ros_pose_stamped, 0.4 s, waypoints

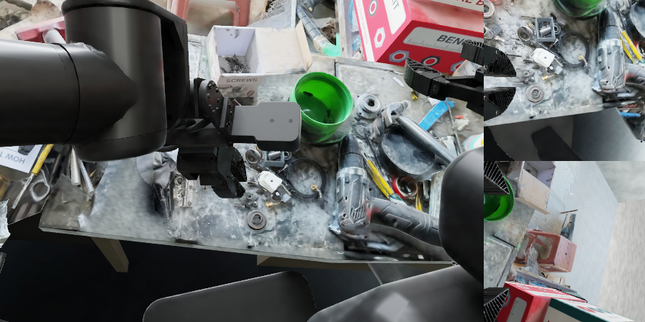R 371 -226 241, 81 11 -57, 15 -99 2, 105. L 260 89 110, -14 -42 -90, -94 34 -1, 13. Camera 79 236 702, 33 -25 -91, -23 -96 18
right_pose: {position: {x: 0.3708, y: -0.2265, z: 0.2414}, orientation: {x: -0.883, y: -0.073, z: -0.463, w: 0.026}}
right_gripper: {position: 0.1052}
left_pose: {position: {x: 0.2601, y: 0.0886, z: 0.1096}, orientation: {x: 0.558, y: -0.798, z: 0.136, w: 0.184}}
left_gripper: {position: 0.0125}

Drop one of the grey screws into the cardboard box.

left_pose: {position: {x: 0.2467, y: 0.0616, z: 0.0153}, orientation: {x: 0.559, y: -0.798, z: 0.129, w: 0.187}}
left_gripper: {position: 0.0118}
